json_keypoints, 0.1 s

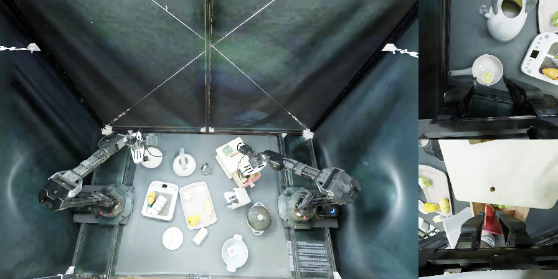R 143 -196 83, -10 30 -95, 50 -81 -31, 24. L 240 306 119, 10 -30 -95, -98 -21 -3, 61. Camera -219 -10 1237, 44 0 -90, 2 -100 1
{"right": {"points": [154.7, -232.5, 197.0, 132.2, -178.3, 90.1, 154.0, -213.7, 76.5]}, "left": {"points": [228.4, 342.2, 232.4, 200.1, 297.9, 117.1, 279.7, 314.6, 119.9]}}

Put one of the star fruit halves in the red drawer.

{"right": {"points": [151.0, -231.1, 178.3, 133.4, -189.3, 66.7, 143.2, -205.7, 60.8]}, "left": {"points": [235.9, 352.8, 217.4, 200.6, 314.8, 101.8, 281.0, 327.8, 101.6]}}
